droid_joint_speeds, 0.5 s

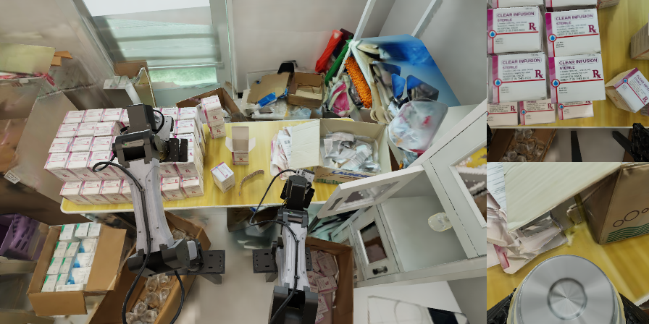R joints -11 42 18 -16 11 9, 246 -237 104, 70 -34 -63, -43 -90 0, 57. L joints 11 76 100 -83 5 11, 278 197 322, 50 1 -87, -1 -100 -2, 94. Camera -135 -36 960, 50 1 -87, -2 -100 -2

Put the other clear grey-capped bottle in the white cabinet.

[0.01, 0.00, 0.00, 0.00, 0.01, 0.01, 0.47, 0.00, 0.00, 0.00, 0.00, 0.00, 0.00, 0.00]
